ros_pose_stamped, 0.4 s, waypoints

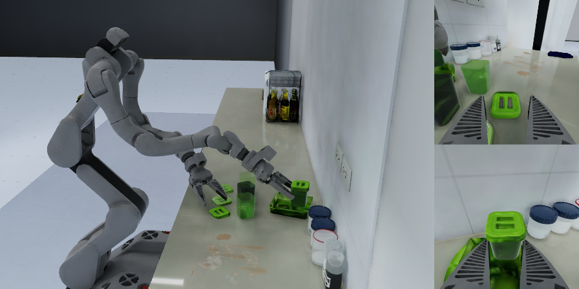R 780 -231 93, 82 -22 -54, -25 -97 1, 67. L 463 -244 46, 53 -75 -40, -82 -57 0, 91. Camera 643 -1827 873, -10 93 -34, 99 11 0
right_pose: {position: {x: 0.7799, y: -0.2307, z: 0.0927}, orientation: {x: 0.870, y: -0.110, z: 0.477, w: 0.064}}
right_gripper: {position: 0.0670}
left_pose: {position: {x: 0.4630, y: -0.2442, z: 0.0456}, orientation: {x: 0.740, y: -0.387, z: 0.488, w: 0.253}}
left_gripper: {position: 0.0906}

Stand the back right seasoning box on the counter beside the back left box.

right_pose: {position: {x: 0.7766, y: -0.2326, z: 0.0949}, orientation: {x: 0.871, y: -0.114, z: 0.473, w: 0.063}}
right_gripper: {position: 0.0260}
left_gripper: {position: 0.0929}
